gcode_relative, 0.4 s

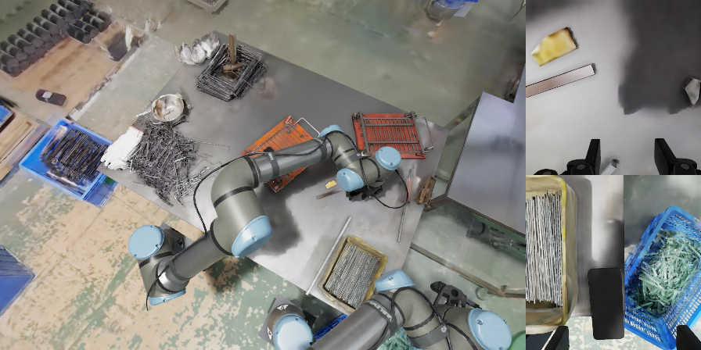R 237 -569 206, 0 0 -100, 0 -100 0, 88. L 558 -294 81, -9 -5 -100, 53 -85 -1, 49. Camera 88 -125 1150, 32 18 -93, 50 -86 0

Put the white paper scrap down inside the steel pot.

T2 G91 G1 X23.5 Y-51.2 Z-5.6 A1.6 B-3.2 C-0.5 S49.1
